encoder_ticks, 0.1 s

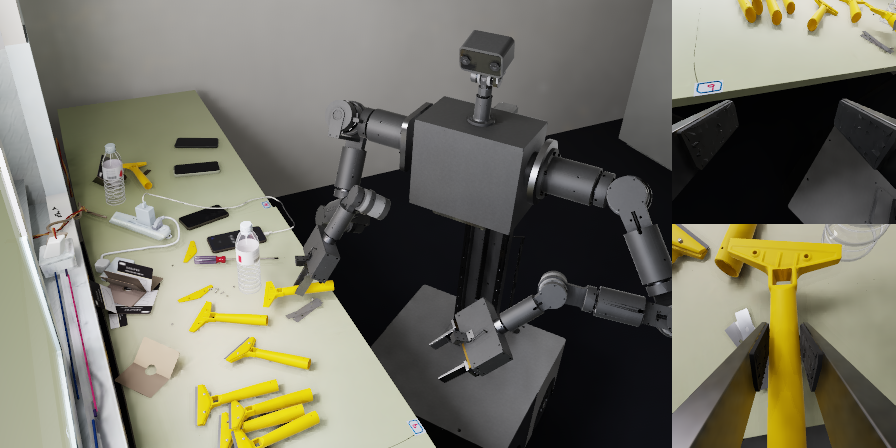R joints 119 -94 37 109 -14 -129 -89, 428 -317 49, 42 -31 -85, -73 -67 -11, 24. L joints -121 -52 166 -122 -19 47 -38, 494 133 77, 40 -63 -66, -76 -63 14, 86. Torso joints 489. Base. Camera 1604 560 1258, -69 -45 -56, -54 84 0
3399,975,2468,3293,1887,586,1033,24,670,1452,3935,661,1835,2585,1612,86,489,0,0,2048

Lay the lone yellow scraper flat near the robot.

3393,974,2468,3299,1883,586,1032,13,670,1452,3935,661,1835,2585,1612,85,489,0,0,2048
